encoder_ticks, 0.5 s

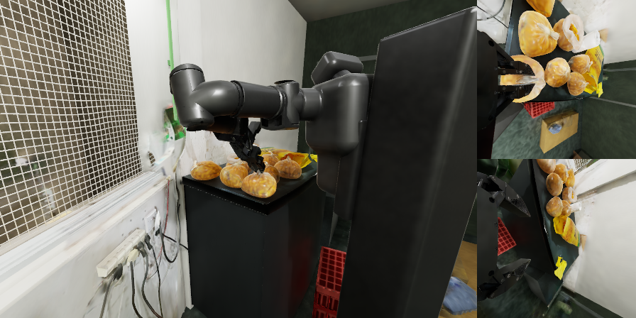R joints 25 -22 -74 -152 -6 72 88, 267 -442 255, 77 29 -57, 36 -93 1, 103. L joints 90 60 73 -159 66 34 -4, 270 203 131, 50 -50 -71, -71 -70 0, 21. Camera -599 519 416, 94 -23 -25, -24 -97 0
2332,1797,1201,315,1984,2869,3052,103,3075,2734,2876,234,2804,2433,1999,21

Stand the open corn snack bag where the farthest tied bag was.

2332,1797,1201,315,1984,2869,3052,103,3066,2721,2912,219,2839,2455,1991,46
